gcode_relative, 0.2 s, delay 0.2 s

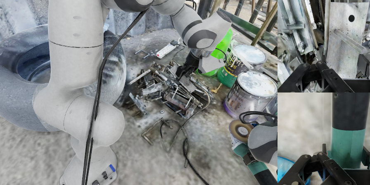R 371 -160 47, 6 7 -100, -80 60 -1, 58. L 543 260 106, -9 26 -96, -94 28 17, 57. Camera -117 5 717, 53 43 -73, 63 -77 0

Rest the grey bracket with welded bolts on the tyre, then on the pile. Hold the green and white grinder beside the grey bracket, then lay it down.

T1 G91 G1 X0.3 Y0.0 Z-6.6 A0.0 B0.0 C0.0 S17.5
T2 G91 G1 X0.3 Y-0.4 Z-9.7 A0.0 B0.0 C0.0 S17.1
